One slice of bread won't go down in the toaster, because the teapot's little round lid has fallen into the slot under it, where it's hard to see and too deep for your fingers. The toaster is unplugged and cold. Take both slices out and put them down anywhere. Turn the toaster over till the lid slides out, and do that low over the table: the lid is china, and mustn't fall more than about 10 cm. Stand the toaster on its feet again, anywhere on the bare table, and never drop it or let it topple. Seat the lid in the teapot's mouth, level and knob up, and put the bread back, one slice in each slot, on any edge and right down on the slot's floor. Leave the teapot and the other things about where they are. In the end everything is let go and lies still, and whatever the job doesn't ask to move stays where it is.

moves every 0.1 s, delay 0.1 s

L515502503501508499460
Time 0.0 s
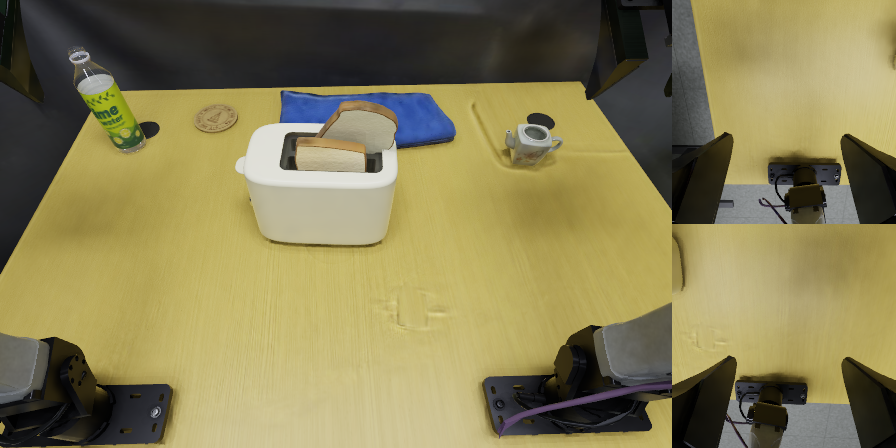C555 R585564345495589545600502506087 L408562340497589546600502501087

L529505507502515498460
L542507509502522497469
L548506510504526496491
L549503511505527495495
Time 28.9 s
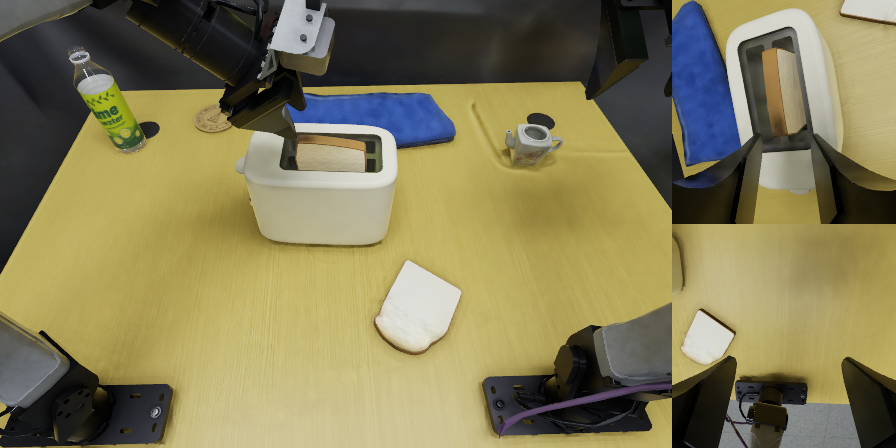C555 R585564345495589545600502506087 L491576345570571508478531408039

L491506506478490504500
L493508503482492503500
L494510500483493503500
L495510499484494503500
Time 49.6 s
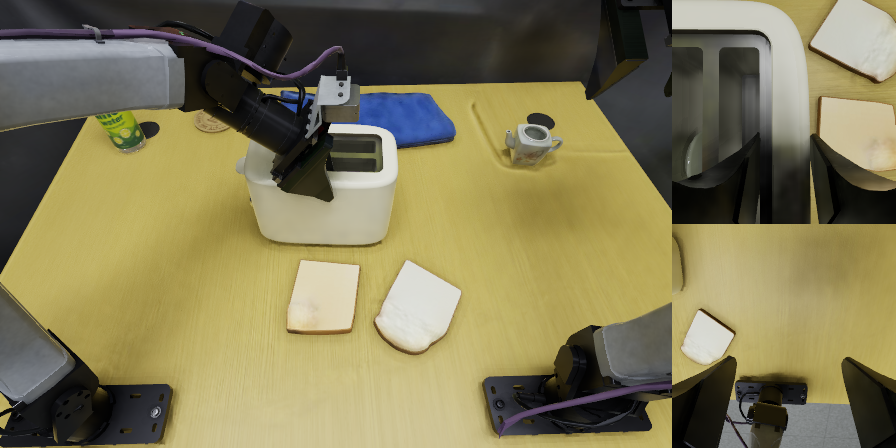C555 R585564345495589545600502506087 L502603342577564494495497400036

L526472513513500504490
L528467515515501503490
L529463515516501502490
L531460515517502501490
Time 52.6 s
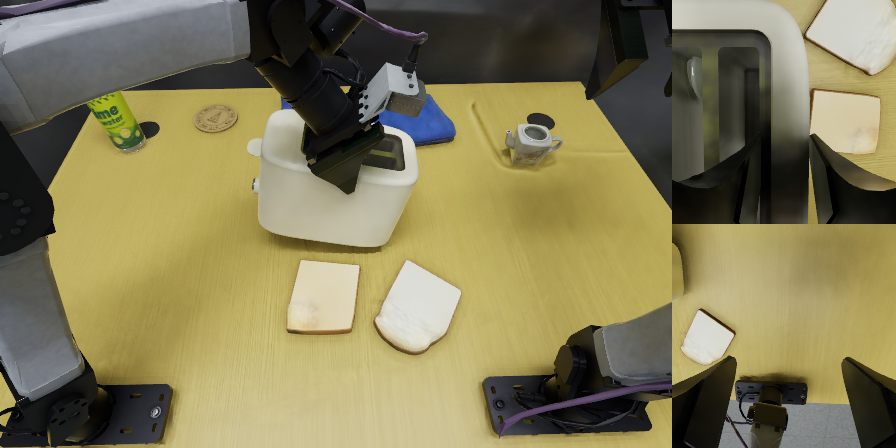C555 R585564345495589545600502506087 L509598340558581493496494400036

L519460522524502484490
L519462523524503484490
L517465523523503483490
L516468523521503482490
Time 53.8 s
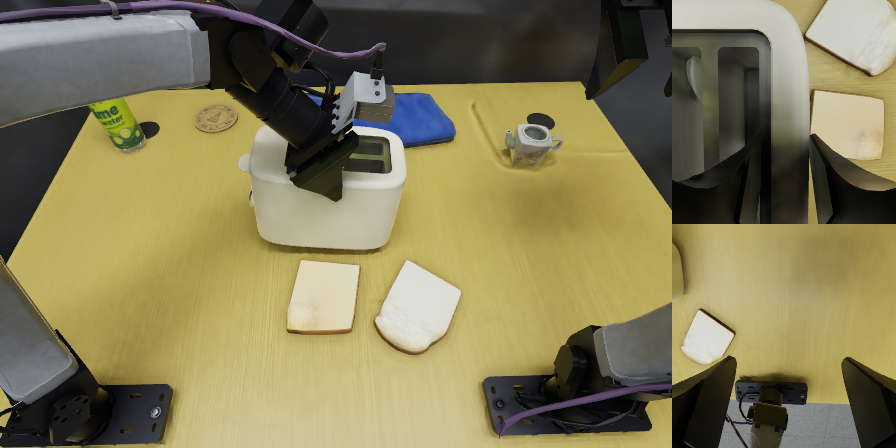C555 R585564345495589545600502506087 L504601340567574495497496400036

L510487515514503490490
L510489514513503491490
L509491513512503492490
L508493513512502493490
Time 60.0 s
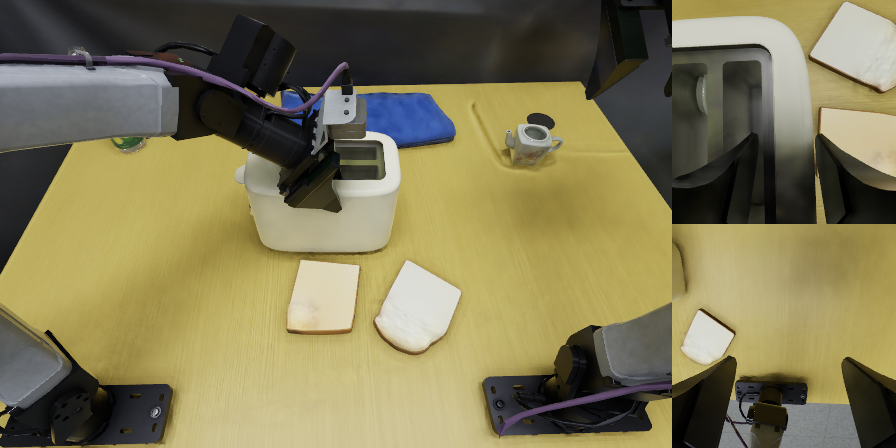C555 R585564345495589545600502506087 L505604339580560499496505400046

L492511495494497505500
L493511495494497505500
L492511494494497505493
L492511494494496505493
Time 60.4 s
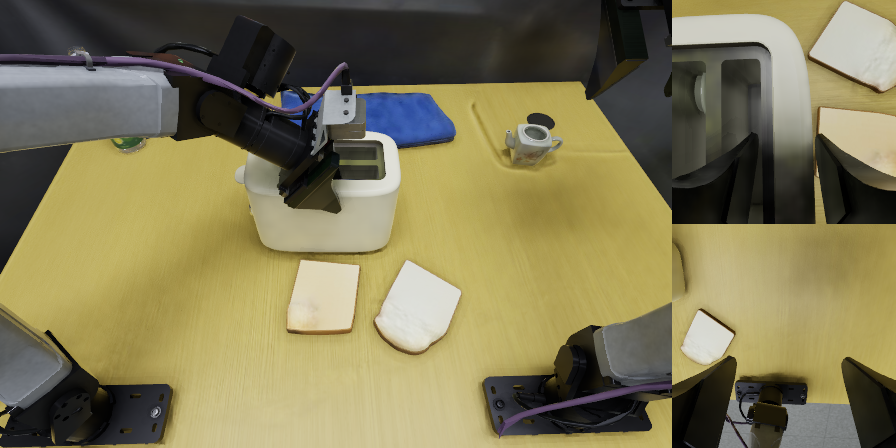C555 R585564345495589545600502506087 L504604339580560499496504400045

L493510494495497504495
L495507495496497504500
L496504496497498503500
L497503497497498503500
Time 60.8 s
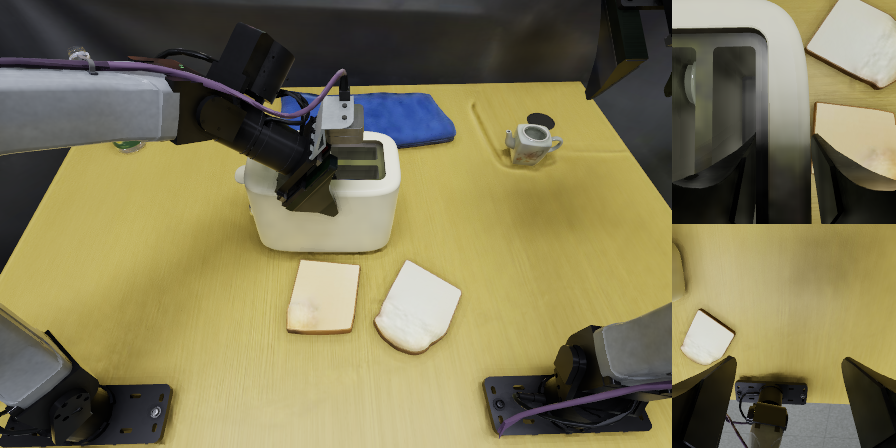C555 R585564345495589545600502506087 L503606338579562499498502400039

L497502497497498503500
L497502497497498502500
L497502497498498502500
L497502497498499503500
L497502497498499502500
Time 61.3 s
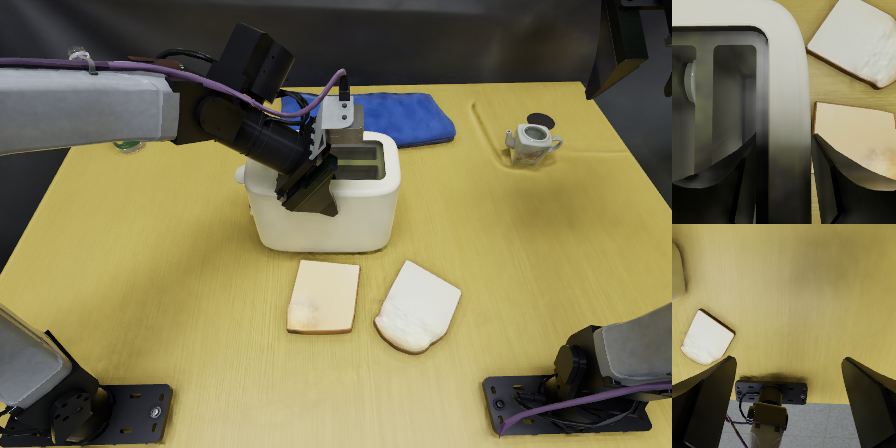C555 R585564345495589545600502506087 L503606338579562499498501400039

L497501497498499502500
L498501497498499502500
L498501497498499502500
L498501497498499502500
L498501497498499502500
L498501497498499502500
L498501497498499502500
L498501497
L498501497
L499500497
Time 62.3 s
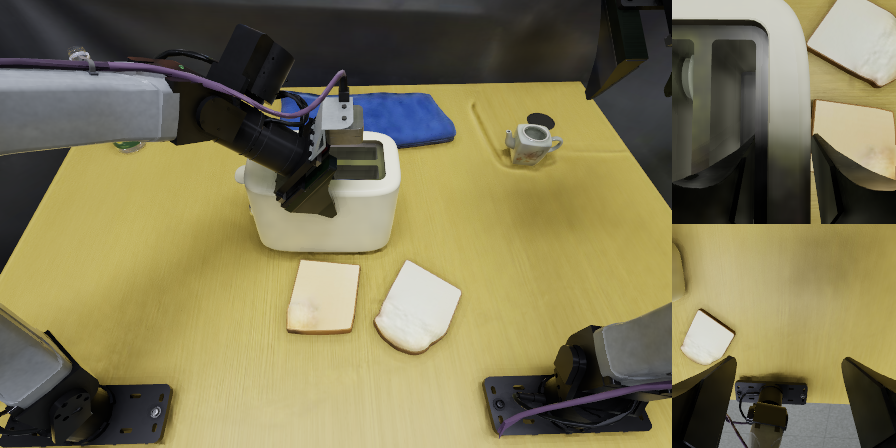C555 R585564345495589545600502506087 L502607338578563499499500400039

hold
L500499498
L500499498
L500499498
L500499498
L500499499
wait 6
L500499501500500500460
L500499503500501500460
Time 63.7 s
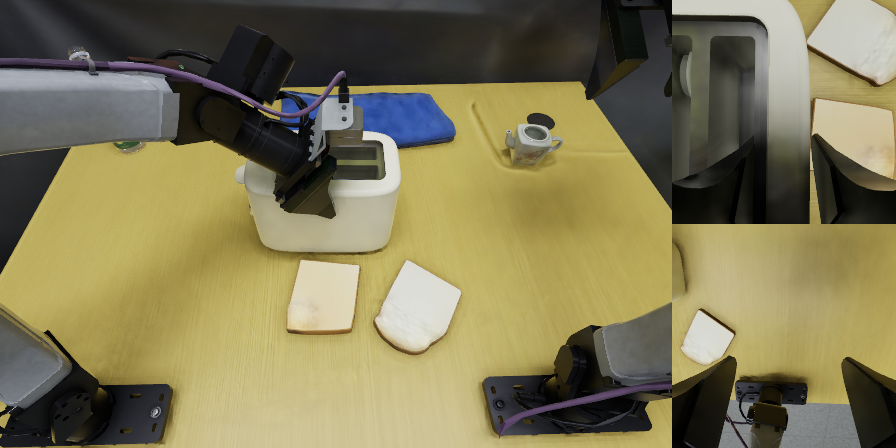C555 R585564345495589545600502506087 L502607338578563500500500400037

L501499502499501500465
L501499501500501500465
L501499501500501500465
L501499501
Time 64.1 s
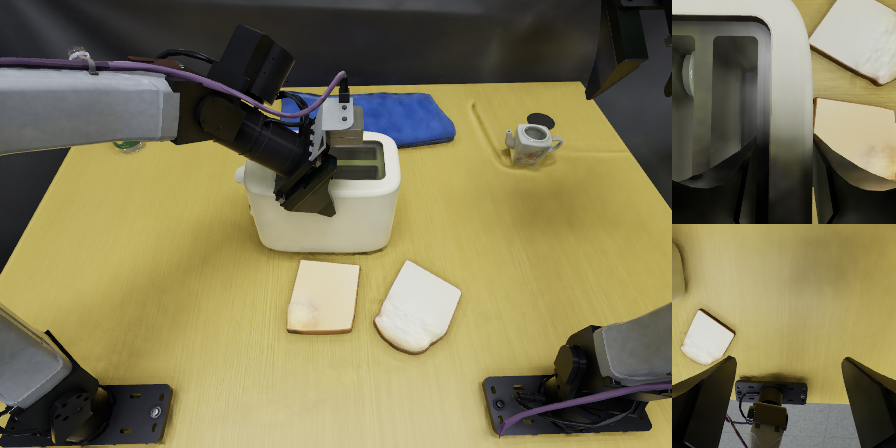C555 R585564345495589545600502506087 L502607338577563500500500400036

L507491504502502500490
L513484507504502500490
L518476511506502501490
L522469513508502501490
L525464515510502501490
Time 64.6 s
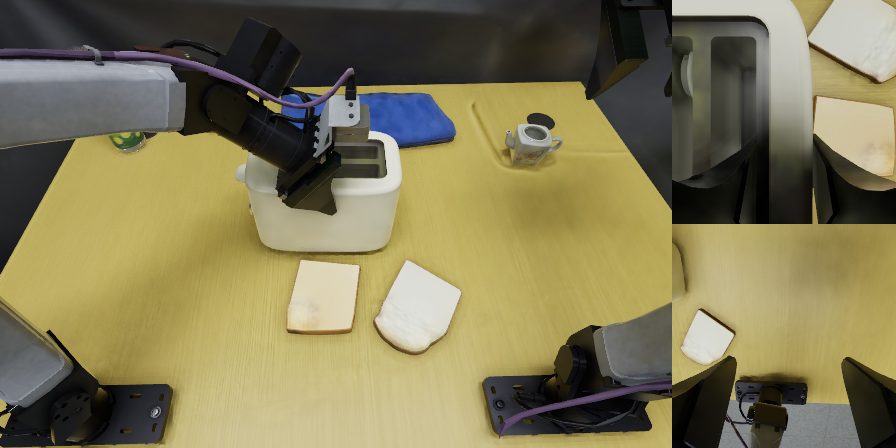C555 R585564345495589545600502506087 L503606338574568498499499400036

L528459517513502501490
L528456519514501500490
L527452521515501499490
L524448523516501497490
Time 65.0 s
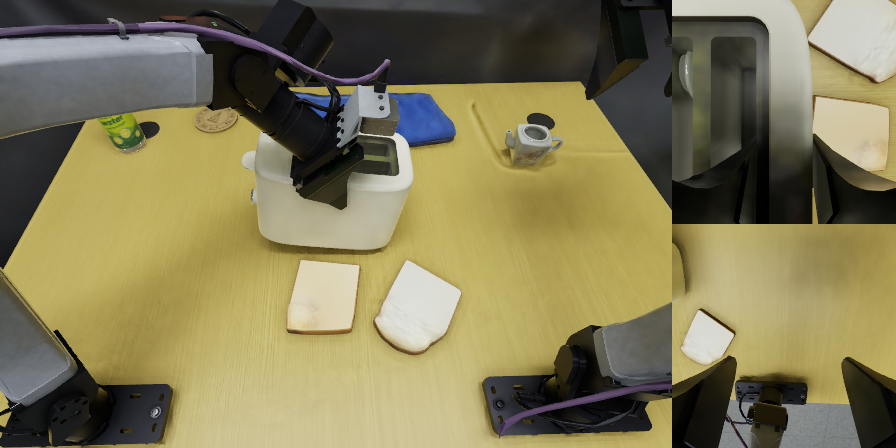C555 R585564345495589545600502506087 L507603339566575498499498400036

L523444525517501496490
L521441526517501494490
L520438526518502492490
L518437525518502490490
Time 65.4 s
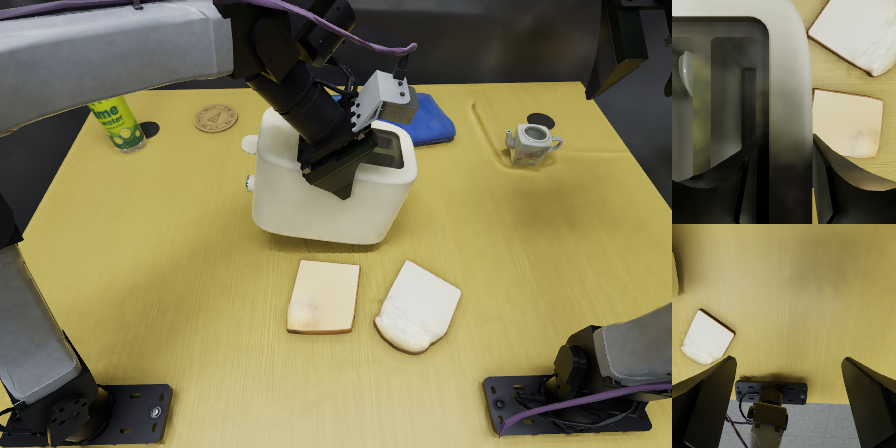C555 R585564345495589545600502506087 L507599340559580497500497400036

L515438524517503490490
L515446522517503489490
L516455521517504489490
L516462521517504489490
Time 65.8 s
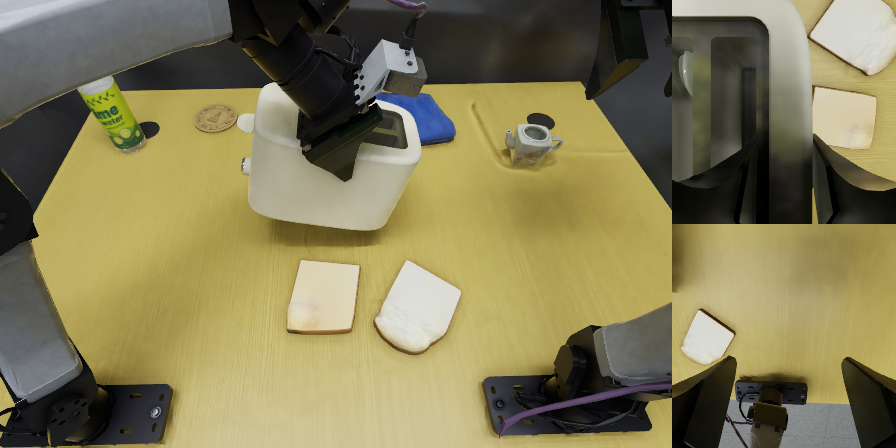C555 R585564345495589545600502506087 L507591341558581498501497400036

L517462522517504488490
L518461524518504487490
L520459525519504487490
L521459525519504486490
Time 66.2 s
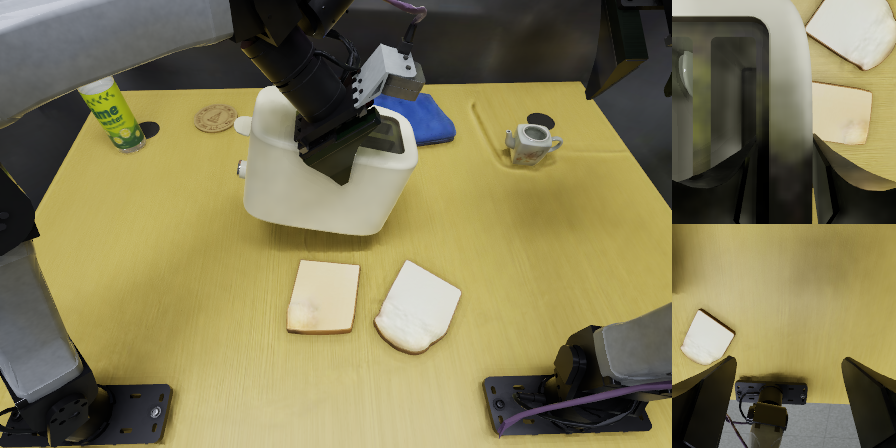C555 R585564345495589545600502506087 L506592340557582496501495400036

L521459525519504486490
L521459525519504486490
L521459525519504486490
L517456525516498485490
L514453526512492484490
L510450525508487483490
L508447526506483481490
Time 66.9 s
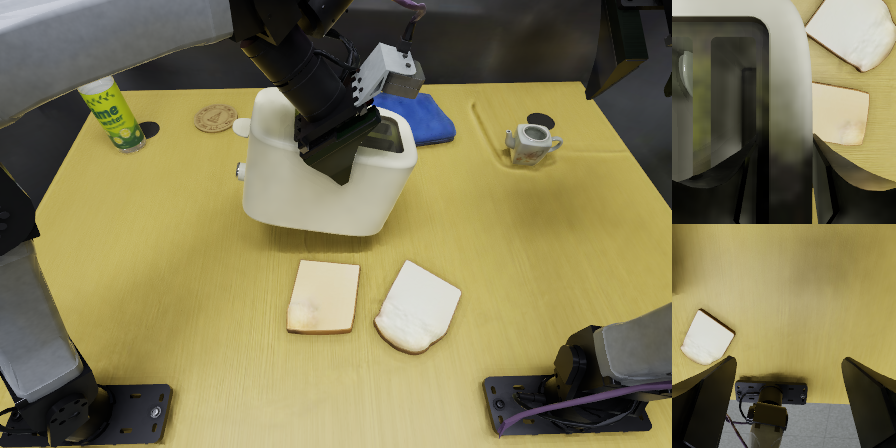C555 R585564345495589545600502506087 L506592340557582497505492400036

L506445525504482480490
L507442522504482479490
L507439518504482477490
L508436515504483476490
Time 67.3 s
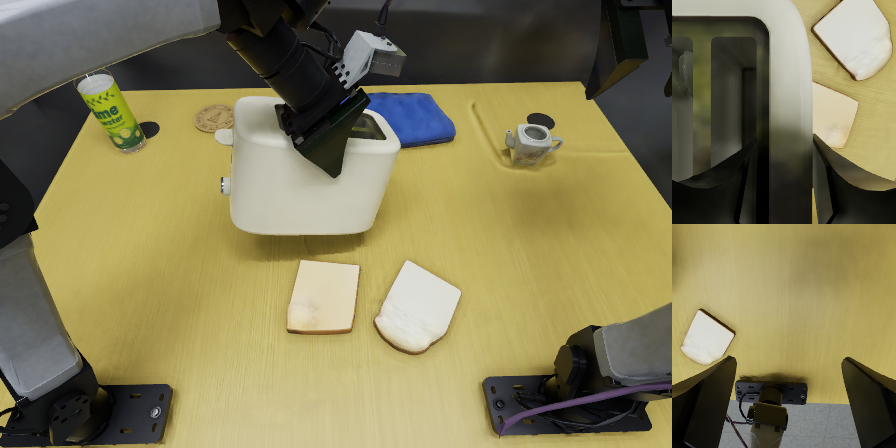C555 R585564345495589545600502506087 L502592343557582500526482405036

L508435512503484475490
L507435511502484474490
L507438510501485474490
L506441509500485474490
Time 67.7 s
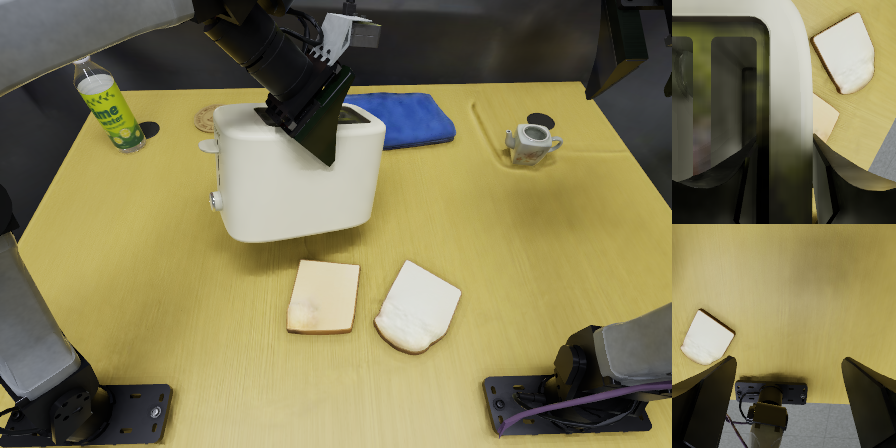C555 R585564345495589545600502506087 L498588344561579505546469417036

L507442508499486474490
L507442507498486474490
L507441506497487473490
L507441504497487473490
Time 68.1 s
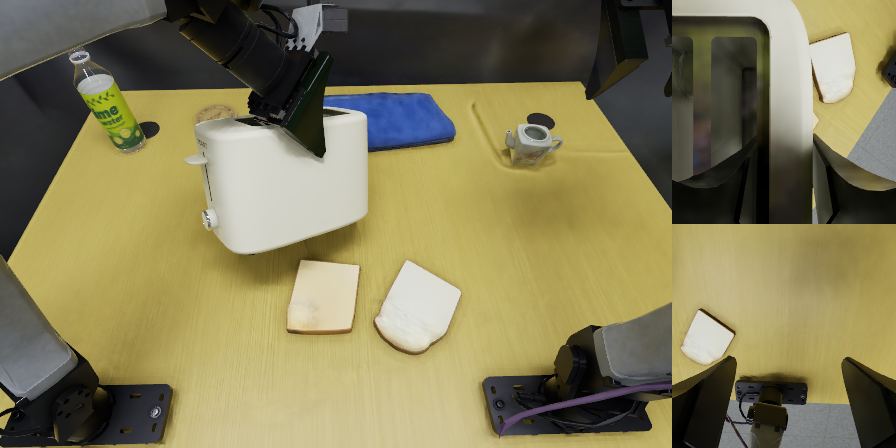C555 R585564345495589545600502506087 L495587345564576507558457431036

L507441502496488473490
L507442501495488473490
L507442500493489473490
L506444499492489473490
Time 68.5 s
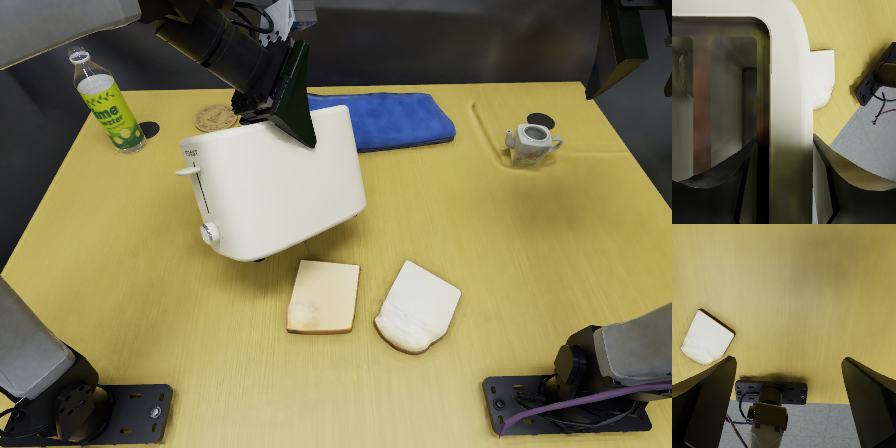C555 R585564345495589545600502506087 L492585346568573509566445450036

L506445498491490473490
L505445496490491473490
L505445495489491473490
L505445494488492472490
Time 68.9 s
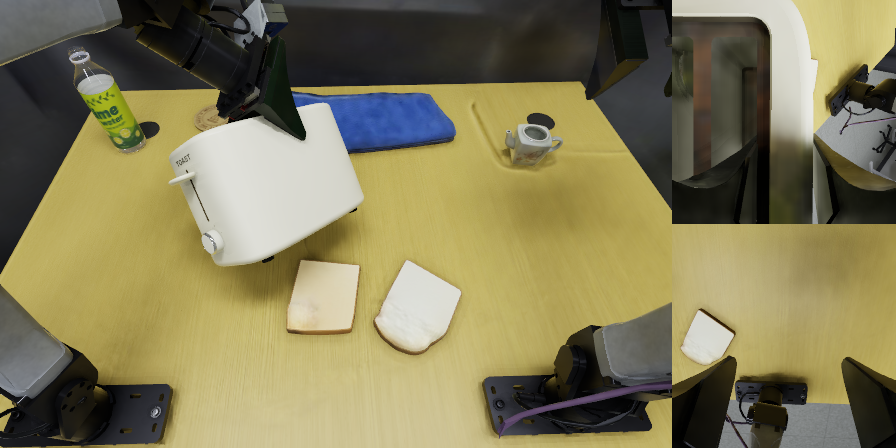C555 R585564345495589545600502506087 L487585348571569510569433474036

L505446492488492471490
L505447491487493470490
L504448490486493469490
L504447491486494468490
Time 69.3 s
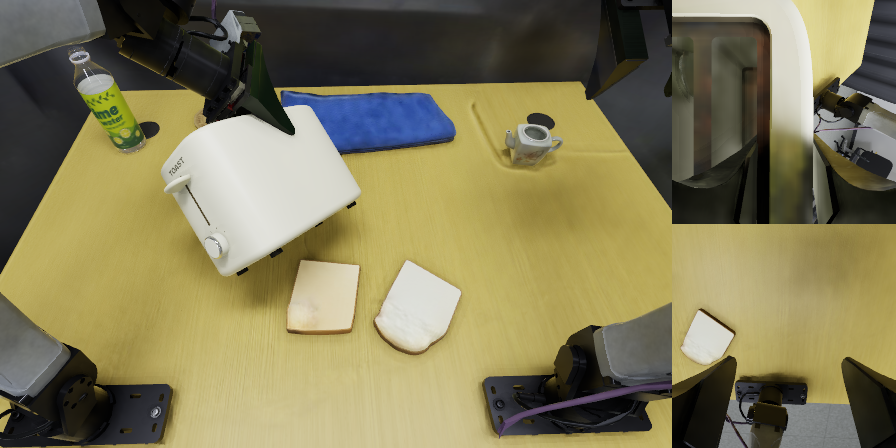C555 R585564345495589545600502506087 L484586349575566511567426494036

L502449491486495467490
L502450491485496466490
L501452490485497465490
L500453489485498464490
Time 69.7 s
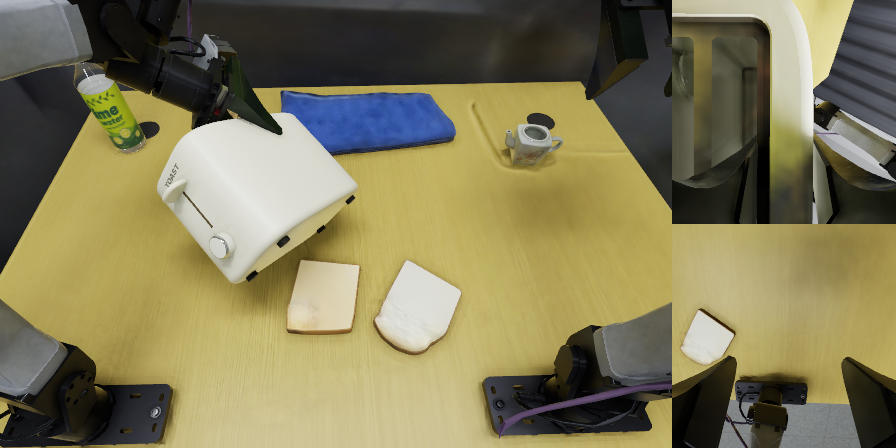C555 R585564345495589545600502506087 L479589350580558513556419519036

L499454488485499463490
L497453488485500462490
L497450488486502462490
L497447488488504463490
